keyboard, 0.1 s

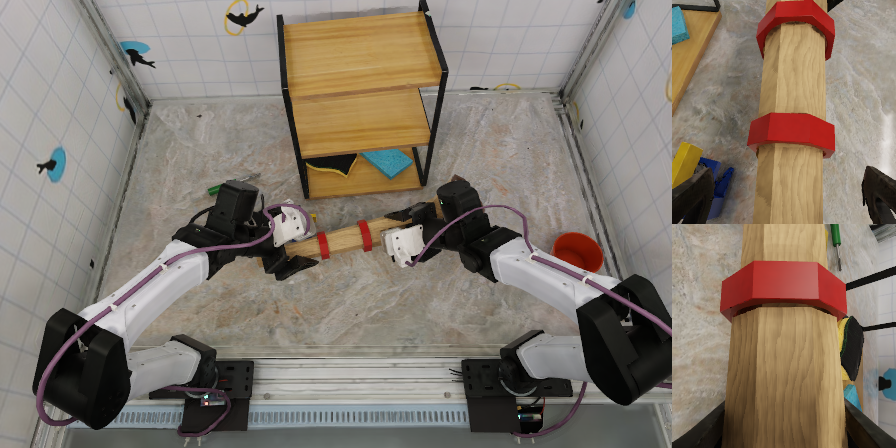R 84 826 452, -69 58 43, -17 -71 68, 53. L -89 808 411, 72 64 25, 29 4 -96, 81. Camera 951, -3 87 49, 100 4 0

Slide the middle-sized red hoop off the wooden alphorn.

R> x12 L> d6 f6 w1 k1 e1 j1
